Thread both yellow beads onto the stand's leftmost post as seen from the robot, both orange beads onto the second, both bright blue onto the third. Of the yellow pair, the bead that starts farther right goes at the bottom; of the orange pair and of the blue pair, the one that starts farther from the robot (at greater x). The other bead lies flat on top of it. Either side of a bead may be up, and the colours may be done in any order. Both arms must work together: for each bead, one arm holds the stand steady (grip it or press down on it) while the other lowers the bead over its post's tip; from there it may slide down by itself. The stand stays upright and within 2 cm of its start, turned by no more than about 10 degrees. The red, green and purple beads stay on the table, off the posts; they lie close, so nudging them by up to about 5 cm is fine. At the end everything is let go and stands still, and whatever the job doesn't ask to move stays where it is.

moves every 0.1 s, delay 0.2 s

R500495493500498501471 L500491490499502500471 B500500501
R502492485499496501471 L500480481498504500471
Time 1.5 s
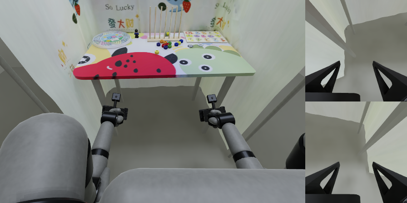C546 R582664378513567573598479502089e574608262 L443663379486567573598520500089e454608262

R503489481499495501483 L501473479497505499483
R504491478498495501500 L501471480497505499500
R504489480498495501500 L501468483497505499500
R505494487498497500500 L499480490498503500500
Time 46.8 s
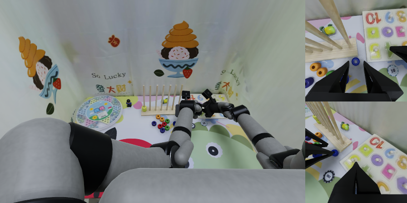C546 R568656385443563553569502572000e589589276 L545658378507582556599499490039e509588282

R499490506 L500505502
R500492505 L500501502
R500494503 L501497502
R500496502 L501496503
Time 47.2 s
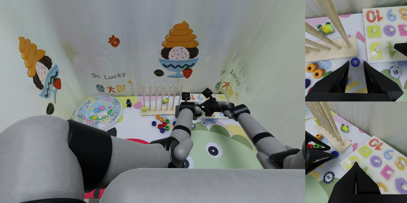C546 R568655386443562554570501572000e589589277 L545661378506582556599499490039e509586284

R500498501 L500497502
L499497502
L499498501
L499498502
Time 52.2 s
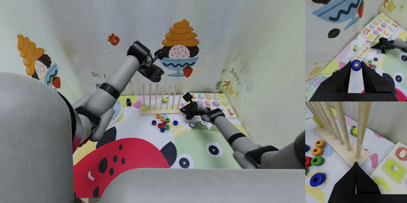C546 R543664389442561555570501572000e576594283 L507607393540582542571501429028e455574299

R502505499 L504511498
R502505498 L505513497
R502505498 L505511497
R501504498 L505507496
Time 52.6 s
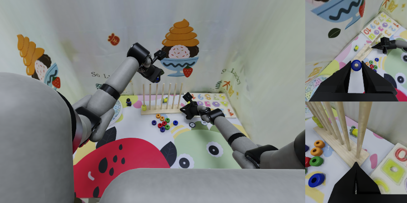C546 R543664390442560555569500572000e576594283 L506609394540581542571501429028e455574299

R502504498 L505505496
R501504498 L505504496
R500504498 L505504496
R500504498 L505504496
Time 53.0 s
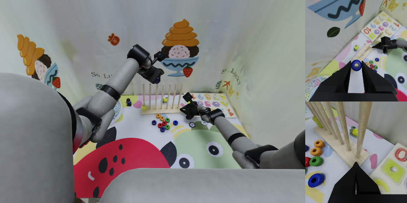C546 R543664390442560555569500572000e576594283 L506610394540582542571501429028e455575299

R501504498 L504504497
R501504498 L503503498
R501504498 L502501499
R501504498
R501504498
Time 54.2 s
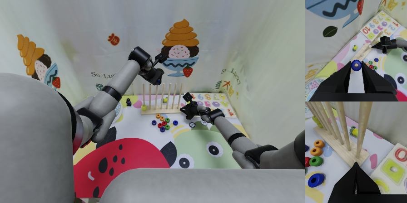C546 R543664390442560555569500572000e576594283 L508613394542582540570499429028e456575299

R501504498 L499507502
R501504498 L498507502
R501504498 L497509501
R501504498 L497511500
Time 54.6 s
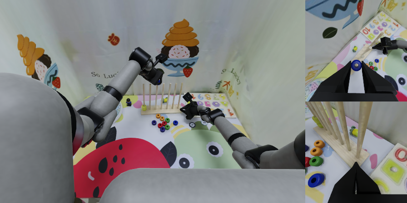C546 R543664390442560555569500572000e576594283 L508613395542581541570500428028e457575299

R501504498 L496511499
R500504498 L496511498498498502490
R500504498 L496511498498498501490
R500504498 L496511498497499501490
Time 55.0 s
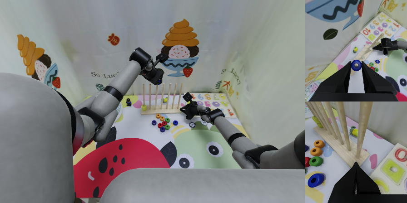C546 R543664390442560556569500572000e576594283 L509613396542581542569501428028e457575300

R501504498 L495511497497499501490
R501504498 L495510497
R501504498 L496510496
R501504498 L496510497
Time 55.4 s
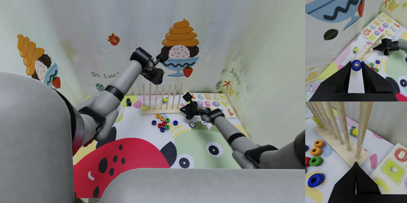C546 R543664390442560556569500572000e576594283 L509613396542581542570501428028e458575300

R501504498 L496500496
R501504498 L496490495
R501503498 L496485491
R501503498 L499481489
R500503499 L500488495
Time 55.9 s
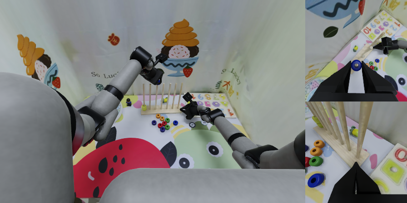C546 R543664390442560556569500572000e576594283 L508613395540582540571500430028e457574300

R500503499 L498500502
R500503499 L497503503
R501504498 L500503503
R501504498 L501503503
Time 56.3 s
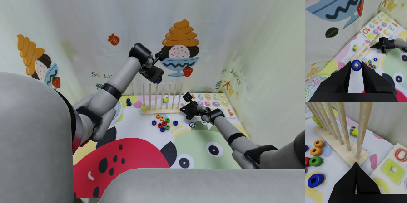C546 R543664390442560556569500572000e576594283 L507610393540582540571500430028e456574300

R500503498 L501504503
R500503498 L501503503
R500503499 L502503503
R501503499 L501503502
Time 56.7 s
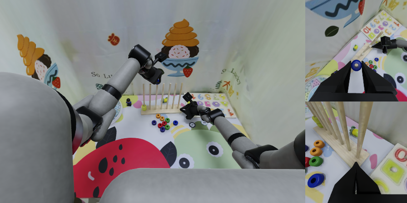C546 R543664390442560556569500572000e576594283 L507611394540582540571500429028e456574300

R500503498
R501503498 L501498501
R500503498 L501498501
R500503499 L501498501
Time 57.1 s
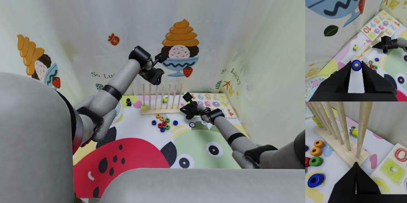C546 R543664390442560556569500572000e576594283 L507613394540582540571500429028e456574300

R500503499 L501498501
R501503498 L502498501
R501504498
R500503499
R500503498
R501503498
R500503499 L499501502
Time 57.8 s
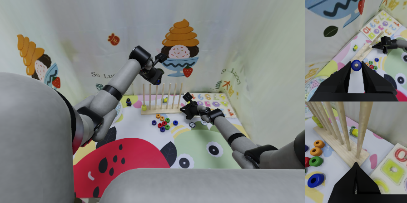C546 R543664390442560556569500572000e576594283 L507612394540582540571500429028e456574300

R500503499 L499502503
R500503498 L499504503
R501504498 L500504502
R500503499 L500505501
R500503498 L500507501
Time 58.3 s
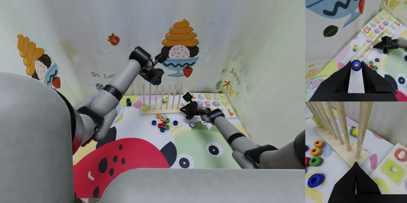C546 R543664390442560556569500572000e576594283 L507613395541582540570500429028e457574300

R501504498 L500508501
R500503499 L500507501
R500503498 L499506501
R501504498 L499504501
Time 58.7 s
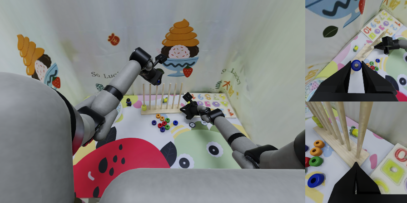C546 R543664390442560556569500572000e576594283 L508614396541582540570500429028e457574300

R500503498 L499502500
R500503498
R501503499
R501503499 L499502500
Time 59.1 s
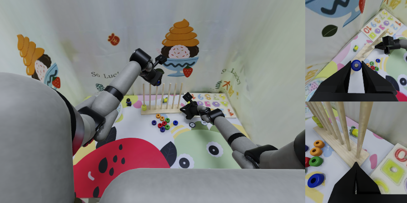C546 R543664390442560556569500572000e576594283 L508615396541582540570500429028e457575300

R500503498
R500503498
R500503499
R501503499
R500503498 L500501500500500500514
R500503498 L500501500500500500513
R501503499 L500501500500500500512
R501503499
R500503499
R500503498
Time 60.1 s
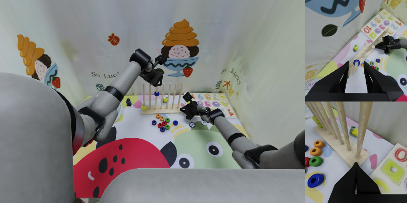C546 R543664390442560556569500572000e576594283 L508616396541582540570500429039e457575300

R500503498
R501503499 L499491498
R501503499 L499481495
R501503499 L502484481
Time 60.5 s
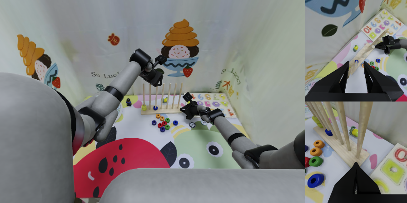C546 R543664390442560556569500572000e576594283 L508615395541582540570500429039e457575300

R500503498 L505492470
R500503498 L504502471
R501503499 L507518473
R501503499 L511522475
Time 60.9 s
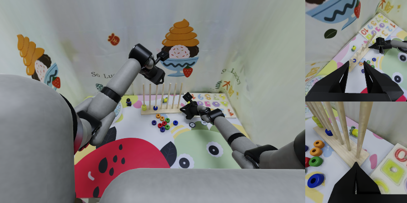C546 R543664390442560556569500572000e576594283 L510608389541581542570501429039e455577297

R501503498 L517524472
R500503498 L519526476
R501503499 L520527481
R501503499 L522527483
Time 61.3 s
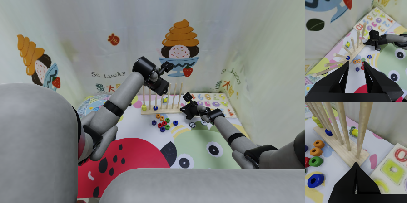C546 R543664390442560556569500572000e576594283 L514616379541582541570500429039e455585291

R501503498 L522528486e509513490
R500503498 L521528489e509511492
R501503499 L520531489
R501503499 L519533490
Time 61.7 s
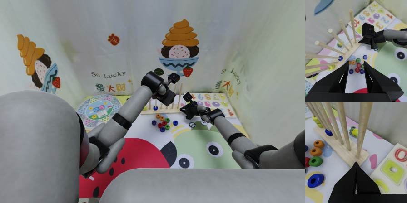C546 R543664390442560556569500572000e576594283 L522627372540582541570501429039e460591286

R501503498 L519533491
R500503498 L517533493
R501503499 L515533494
R501503499 L511530496
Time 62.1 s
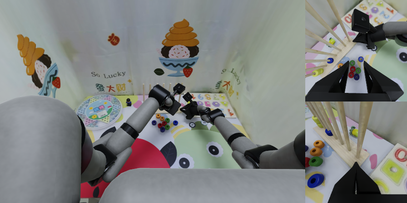C546 R543664390442560556569500572000e576594283 L529639369541582540570500429039e464595283

R501503498 L508526497
R500503498 L507520498
R501503498 L507515499
R501503499 L505513499
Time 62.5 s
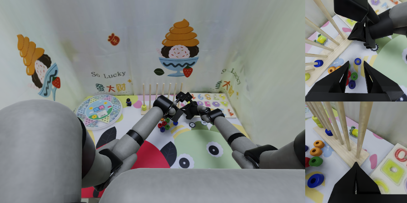C546 R543664390442560556569500572000e576594283 L533650367541582540570500429039e468597281

R501503499 L503511499
R501503498 L502510499
R500503498 L502509500
R501503499 L501509500
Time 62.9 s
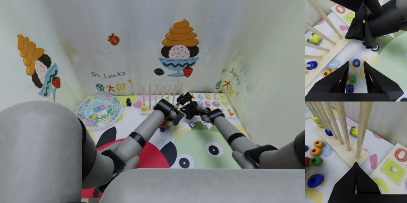C546 R543664390442560556569500572000e576594283 L535655367541582540570500429039e470598281

R501503499 L501509500
R501503498 L501509500
R500503498 L501505500
R501503499
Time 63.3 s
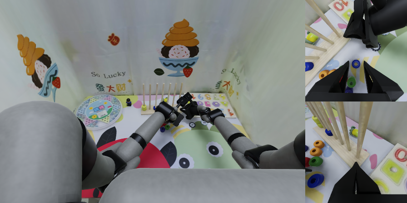C546 R543664390442560556569500572000e576594283 L535658367541582540570500429039e470598280

R501503499
R501503498
R500503498
R501503499
R501503499
R500503498
R500503498 L499509501
R501503499 L497517502
R501503499 L497520500
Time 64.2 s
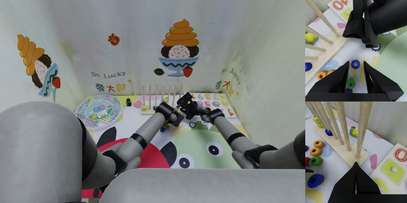C546 R543664390442560556569500572000e576594283 L535659367541582540570500429039e471598280

R501503499 L498517499
R501503498 L502510499
R500503498 L501506500
R501503498 L501503500500500500461
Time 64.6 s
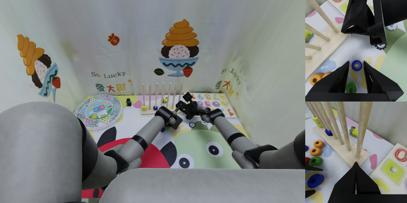C546 R543664390442560556569500572000e576594283 L534665367540582540570501429039e472598280

R501503499 L500502500500500500461
R501503499 L500502499500500500473
R501503498 L500502499499500499473
R501503498 L500501499499500499473
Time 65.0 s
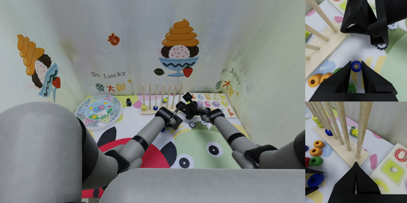C546 R543664390442560556569500572000e576594283 L535666367540582541570501429028e472598281

R501503498 L499489499
R501503499 L499478499
R501503498 L495461502
R501503498 L492452503
R501503499 L488446507
R501503499 L486448507
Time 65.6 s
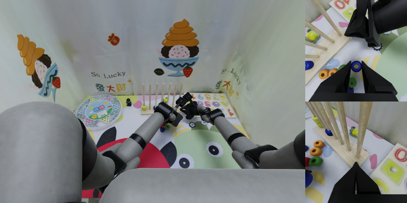C546 R543664390442560556569500572000e576594283 L533656368540582540571500430028e470598281

R501503498 L482450508
R500503498 L480450512
R501503498 L478451514
R501503498 L477452515
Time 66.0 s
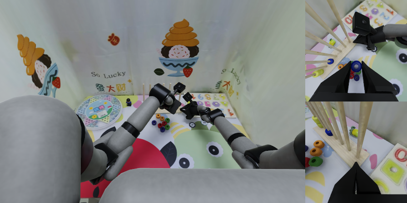C546 R543664390442560556569500572000e575594283 L528635371541582540571500429028e464594285

R501503499 L474455519
R501503499 L473457521
R501503499 L475468524
R501503498 L478478524
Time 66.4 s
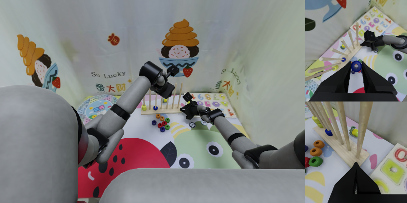C546 R543664390442560556569500572000e575594283 L519616378541582541571500429028e458585292

R500503498 L481486521e488474513
R501503499 L487491513e489480509
R501503498 L488495515
R501503498 L492500515
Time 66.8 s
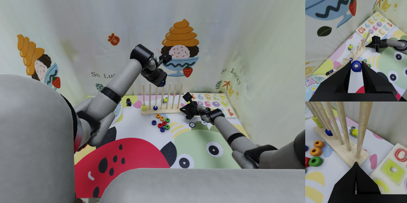C546 R543664390442560556569500572000e575594283 L511608387541582540570499429028e454575298

R501503498 L493502513
R501503499 L496501510
R501503499 L498499506
R501503498 L501501503
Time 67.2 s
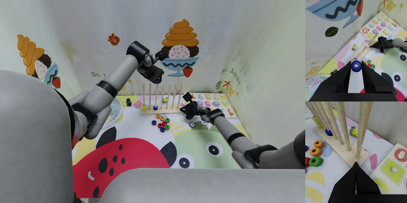C546 R543664390442560556569500572000e575594283 L507608392540582540571500430028e453571300

R500503498 L502505501
R501503498 L501507501
R501503498 L502508500
R501503498 L502509500
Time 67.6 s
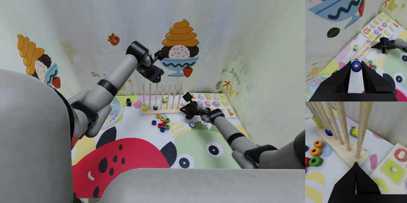C546 R543664390442560556569500572000e575594283 L507609394540582541571500430028e453570301

R501503498 L502508499
R501503498 L501504499
R501503498 L501501499
R501503498 L501501499
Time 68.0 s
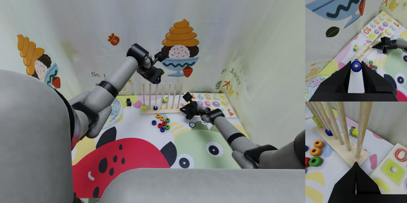C546 R543664390442560556569500572000e575594283 L507611394540582541571500430028e454571301

R501503498
R501503498
R501503499
R501503499
R501503498
R500503498
R501503498 L502504503
R501503498 L502507505
R501503499 L502507503
R501503499 L502504502
R501503498 L502505501
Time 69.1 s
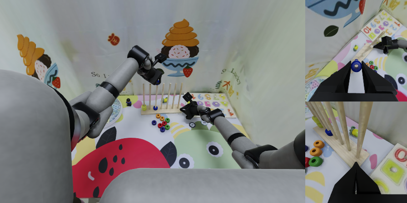C546 R543664390442560556569500572000e575594283 L507613395540582540571500429028e454571301

R500503498 L501507501
R501503499 L500508500
R501503498 L500508501
R501503498 L500508501
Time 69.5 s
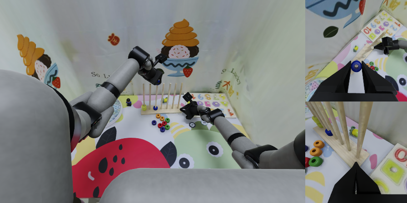C546 R543664390442560556569500572000e575594283 L508614396541582541571500429028e455571301

R501503498 L501506500
R501503498 L501504500
R501503498 L500502500
R501503498
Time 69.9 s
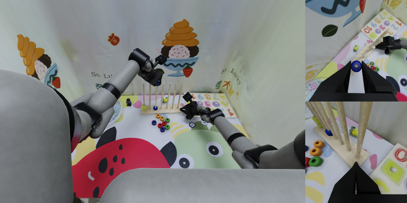C546 R543664390442560556569500572000e575594283 L508616396541582540571500429028e455571301

R501503498
R501503498
R501503499
R501503499
R501503498 L500501500500500501514
R500503498 L500501500500500501513
R501503498 L500501500500500500512
R501503498
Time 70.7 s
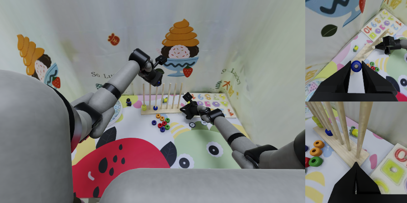C546 R543664390442560556569500572000e575594283 L508616396541582540570500429033e456572301

R501503498
R501503499
R501503498
R501503498 L499491498
